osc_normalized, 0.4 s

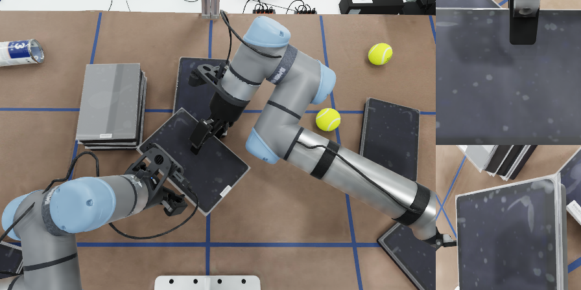R 437 5 136, -42 40 -82, 59 -56 -58, 88. L 345 89 106, 29 -27 -92, -69 -73 0, 88. Camera 195 -15 793, 35 -2 -94, -1 -100 2

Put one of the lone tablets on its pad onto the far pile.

[0.301, -0.090, 0.002, 0.002, 0.004, -0.343, -1.00, 0.430, -0.008, -0.001, 0.003, 0.000, -0.344, -1.00]
